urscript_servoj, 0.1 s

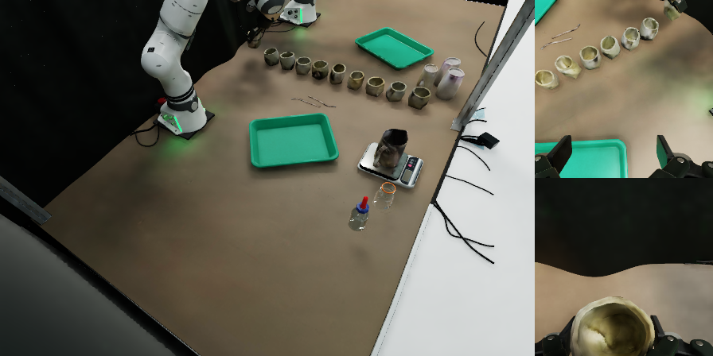R joints 28 38 57 -119 8 134 -107, -46 41 112, -61 -1 -79, -1 100 -1, 77. L joints -3 -19 0 -129 -27 95 123, 383 385 362, -25 -43 -87, -87 50 0, 90. Camera 853 -1139 865, -37 48 -79, 84 54 -6
servoj([0.4914, 0.6714, 0.9919, -2.0761, 0.1441, 2.3469, -1.8711]) # right
rq_move(37) # right
servoj([-0.0452, -0.3351, -0.0048, -2.2446, -0.4675, 1.6511, 2.1422]) # left
rq_move(0) # left

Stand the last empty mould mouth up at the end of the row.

servoj([0.5046, 0.6919, 0.9725, -2.0666, 0.1292, 2.3566, -1.8730]) # right
rq_move(151) # right
servoj([-0.0459, -0.3346, -0.0038, -2.2440, -0.4675, 1.6504, 2.1422]) # left
